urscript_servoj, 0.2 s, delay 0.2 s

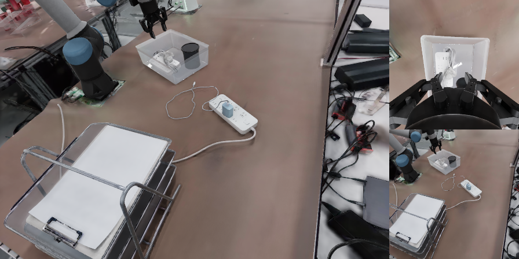R joints -150 -110 135 -121 -85 -126, 213 301 174, 5 13 -99, 40 91 14, 60. Camera 838 -541 624, -34 56 -76, 91 41 -11
servoj([-2.6196, -1.9183, 2.3596, -2.1204, -1.4864, -2.2003])
rq_move(75)

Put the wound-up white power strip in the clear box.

halt
